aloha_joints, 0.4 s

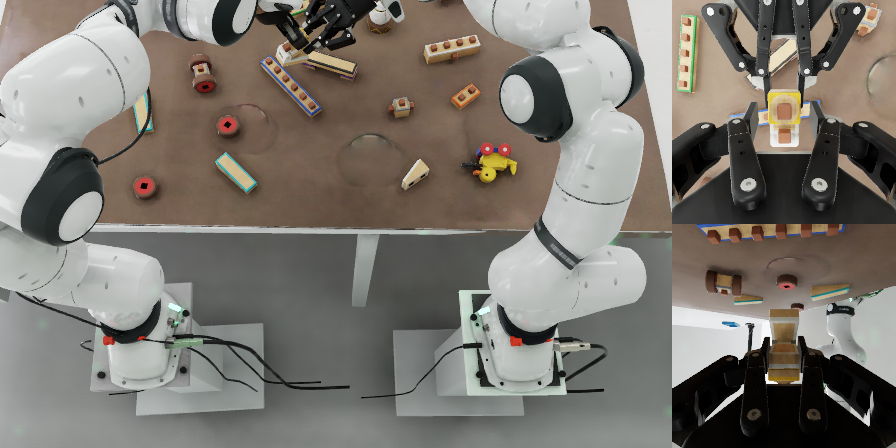R joints 2 30 25 -91 53 103 61, 513 51 172, -44 77 -46, -86 -51 -5, 32. L joints -12 -7 -23 -122 -14 136 37, 502 66 213, 23 -30 -92, -86 -51 -5, 51. Camera -275 -21 1153, 36 0 -93, 1 -100 0
[-0.212, -0.130, -0.399, -2.124, -0.252, 2.369, 0.638, 0.58, 0.026, 0.527, 0.436, -1.590, 0.922, 1.798, 1.066, 0.36]

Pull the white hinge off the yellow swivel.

[-0.209, -0.110, -0.411, -2.121, -0.232, 2.384, 0.615, 0.58, 0.026, 0.527, 0.436, -1.590, 0.922, 1.798, 1.066, 0.00]
